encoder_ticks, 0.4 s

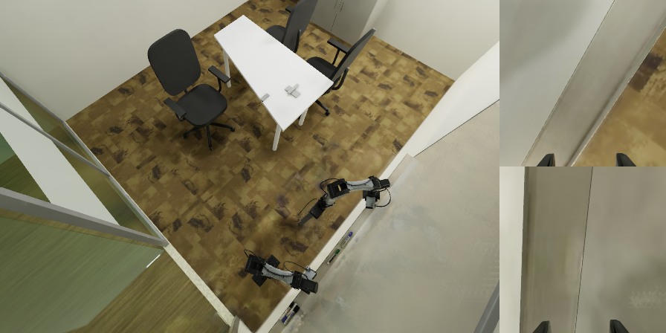R joints 25 62 42 -41 2 -75, 241 -203 110, 45 17 -88, 87 12 47, 26. L joints 54 80 68 -63 24 112, 221 500 163, 47 -4 -88, -78 -49 -39, 27. Camera -92 -374 1735, -27 29 -92, 72 69 0
2334,2756,2530,1577,2072,1195,26,2666,2954,2818,1332,2322,3325,27

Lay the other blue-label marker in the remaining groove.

2605,2956,2685,1644,2209,1489,27,2666,2954,2818,1332,2322,3325,28
